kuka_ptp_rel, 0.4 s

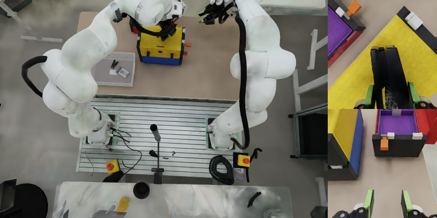R joints 21 15 -20 -108 60 112 -111, 621 -213 169, 6 77 -64, 100 -8 -1, 40. L joints -79 6 39 -101 -4 114 7, 466 -14 242, 10 -10 -99, -70 -72 0, 46. Camera -173 -29 1164, 22 1 -98, 4 -100 0

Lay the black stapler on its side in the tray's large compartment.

R: GRIP(38.9)
L: PTP_REL {A1 1.36, A2 1.70, A3 0.55, A4 2.18, A5 -1.77, A6 -1.02, A7 4.33}
L: GRIP(5.3)
